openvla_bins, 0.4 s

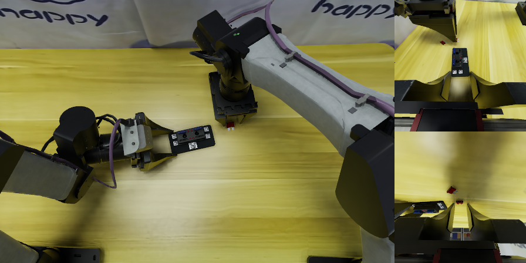R 78 -29 631, 2 24 97, 99 -13 1, 33. L -61 26 623, 96 -12 27, 18 96 -22, 50. Camera 629, -1 -23 -97

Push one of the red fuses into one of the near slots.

129 130 132 126 129 128 96 129 128 127 129 130 131 102
